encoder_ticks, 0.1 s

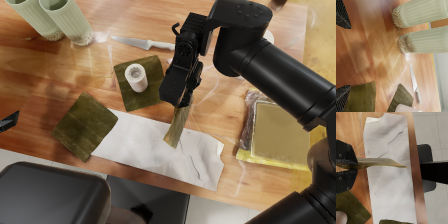R joints 69 -138 -69 -98 -26 -31 87, 358 -120 234, -32 5 -94, 16 99 0, 8. L joints 47 16 61 -138 22 40 -58, 267 450 150, 76 -29 -59, -36 -93 -1, 95. Camera 184 -157 853, 22 9 -97, 22 -97 -4
2830,472,1265,938,1748,1698,3032,8,2581,2234,2745,474,2299,2508,1386,95

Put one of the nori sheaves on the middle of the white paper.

2799,412,1255,841,1733,1817,2986,0,2581,2234,2745,474,2299,2508,1386,95
